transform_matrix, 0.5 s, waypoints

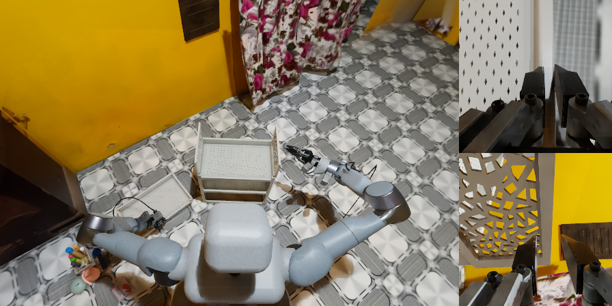R 556 -279 551, 54 84 -2, 0 2 100, 24. L 331 409 57, 37 -44 -82, -77 -64 0, 9. Camera -104 22 1591, 52 -1 -86, 1 -100 1
right matrix: -0.845 0.002 0.535 0.556 0.535 0.018 0.845 -0.279 -0.008 1.000 -0.016 0.551; gripper: 0.024
left matrix: 0.524 -0.768 0.367 0.331 -0.632 -0.640 -0.437 0.409 0.571 -0.003 -0.821 0.057; gripper: 0.009

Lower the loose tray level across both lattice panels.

right matrix: -0.845 0.002 0.535 0.556 0.535 0.018 0.844 -0.279 -0.008 1.000 -0.016 0.551; gripper: 0.025
left matrix: 0.496 -0.778 0.387 0.451 -0.657 -0.627 -0.418 0.416 0.568 -0.047 -0.822 0.166; gripper: 0.000
